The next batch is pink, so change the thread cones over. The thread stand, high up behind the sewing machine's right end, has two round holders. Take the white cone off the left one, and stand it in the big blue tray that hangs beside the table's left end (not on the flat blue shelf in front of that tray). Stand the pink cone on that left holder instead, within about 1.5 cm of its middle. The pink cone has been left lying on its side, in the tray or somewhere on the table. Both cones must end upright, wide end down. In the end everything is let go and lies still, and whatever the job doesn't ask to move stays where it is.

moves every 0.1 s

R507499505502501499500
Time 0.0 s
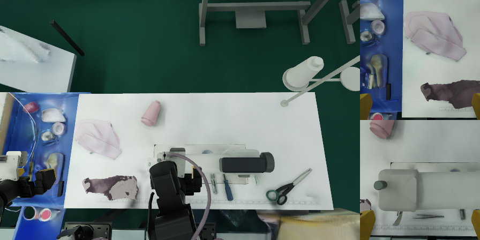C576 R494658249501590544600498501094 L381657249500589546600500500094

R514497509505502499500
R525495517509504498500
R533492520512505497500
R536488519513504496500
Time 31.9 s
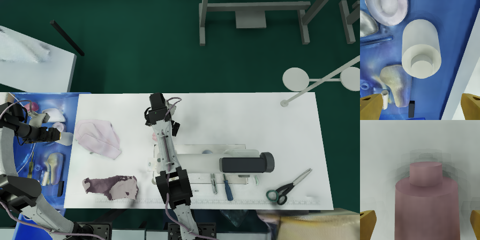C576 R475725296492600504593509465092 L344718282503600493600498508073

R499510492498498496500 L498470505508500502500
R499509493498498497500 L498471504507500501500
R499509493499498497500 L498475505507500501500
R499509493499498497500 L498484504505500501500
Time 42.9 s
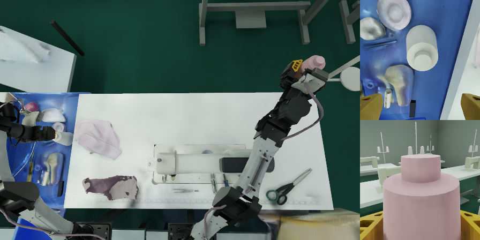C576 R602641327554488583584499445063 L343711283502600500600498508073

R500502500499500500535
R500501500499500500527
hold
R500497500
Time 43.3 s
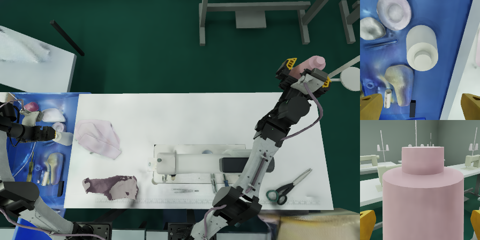C576 R602642327554489583584499445093 L343711283502600500600498508073

R500496499
R496494493
R492493486
R485488474
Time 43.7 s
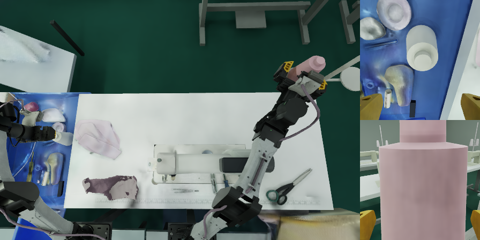C576 R601648326554493584584499445093 L343711283502600500600498508073

R478474463504500498500
R477464461505500497500
R478463463505500497500
R481472468504500497500
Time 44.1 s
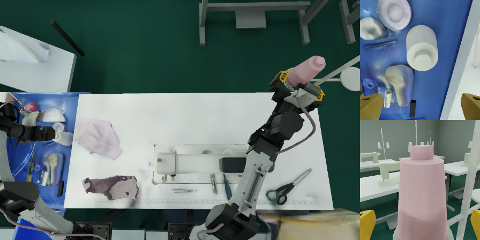C576 R594641315554491583584499445093 L343711283502600500600498508073

R485482473503500498500
R487487479
R489487482
R491485484
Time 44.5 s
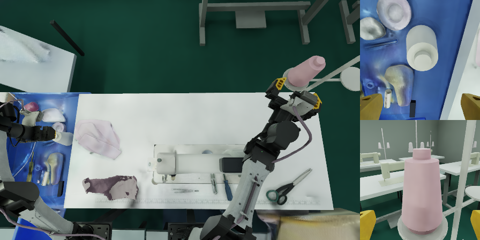C576 R591641310554491583584499445093 L343711283502600500600498508073

R492483486503500498500
R493483487503500498500
R493485487503500498500
R493485487503500498500
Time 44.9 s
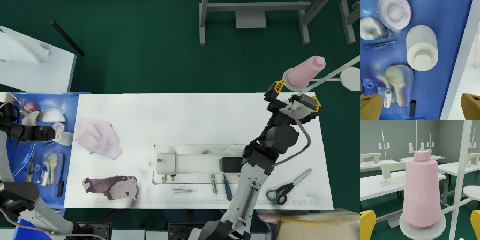C576 R589640307554491583584499445093 L343711283502600500600498508073

R493485487503500498500
R494485489503500498500
R495486491503500498500
R497487493503500498500
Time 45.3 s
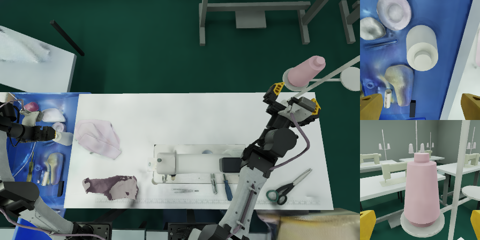C576 R588639305554490583584499445093 L343711283502600500600498508073

R497488494
R498488495
R498488495
R498489495
R498493497
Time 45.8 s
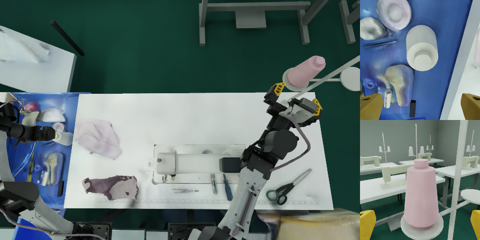C576 R587636304554488583584499445093 L343711283502600500600498508073

R499497499
hold
R500503501
R500503501
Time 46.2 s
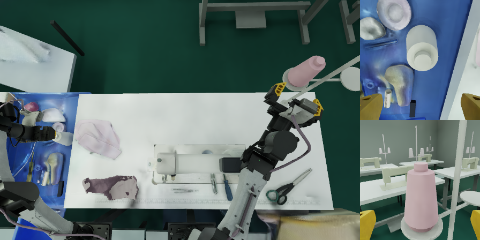C576 R587635304554487583584499445093 L343711283502600500600498508073

R500502501
hold
hold
hold
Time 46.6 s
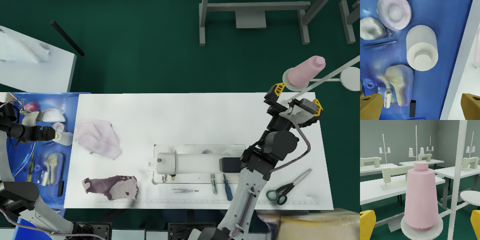C576 R587636304554487583584499445093 L343711283502600500600498508073

hold
hold
hold
hold
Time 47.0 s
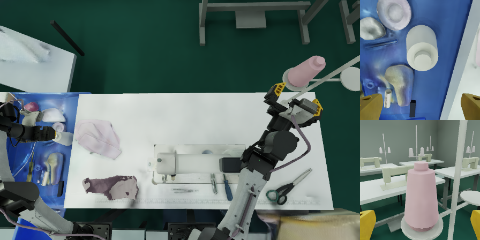C576 R587636304554487583584499445093 L343711283502600500600498508073

hold
hold
hold
hold
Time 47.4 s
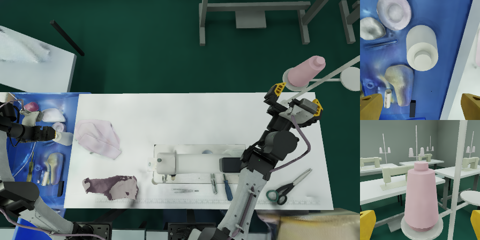C576 R587636304554487583584499445093 L343711283502600500600498508073

done
